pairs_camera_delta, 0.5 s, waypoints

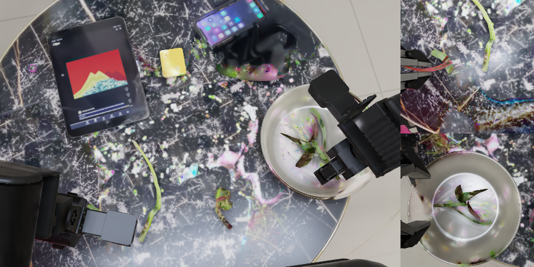R 250 56 817, -1 28 96, 84 -51 16, 71. L -221 164 820, 0 28 96, -19 94 -28, 10. Camera 892, 0 -29 -96

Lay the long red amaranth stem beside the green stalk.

R: position x=+8 y=-4 z=+1 rotation rx=+0.1 ry=+0.2 rz=+0.2 grip=+1 | L: rotation rx=-0.1 ry=+0.0 rz=+0.0 grip=-5
